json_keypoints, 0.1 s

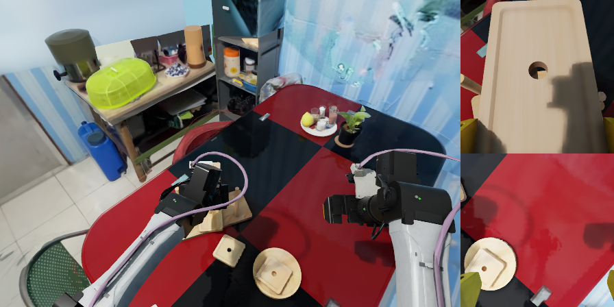R 273 -275 299, 46 2 -89, -1 -100 -2, 94. L 375 108 239, 72 2 -69, 3 -100 0, 85. Camera -49 4 852, 69 4 -72, 2 -100 -3
{"right": {"points": [218.1, -276.9, 405.8, 273.5, -217.7, 300.5, 272.4, -332.1, 297.7]}, "left": {"points": [288.3, 105.4, 322.1, 376.6, 55.8, 239.1, 373.7, 160.5, 239.6]}}

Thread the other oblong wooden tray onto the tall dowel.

{"right": {"points": [218.1, -276.9, 405.9, 273.5, -217.6, 300.6, 272.5, -332.0, 297.9]}, "left": {"points": [290.7, 109.7, 325.1, 382.3, 82.8, 245.9, 378.5, 146.0, 245.3]}}
